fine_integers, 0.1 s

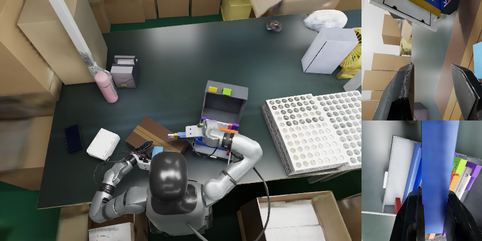R 285 -135 202, 29 6 -95, 96 -2 29, 17. L 262 112 156, 66 -73 -19, -28 0 -96, 38. Camera -131 -30 1120, 47 0 -88, -5 -100 -2
28522,-13502,20246,20975,20745,3715,1692,26172,11199,15645,-10077,19591,-17474,3775

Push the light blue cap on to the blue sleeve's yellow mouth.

28536,-13512,20266,20980,20720,3723,0,23502,14107,13887,-7926,19333,-18225,3774
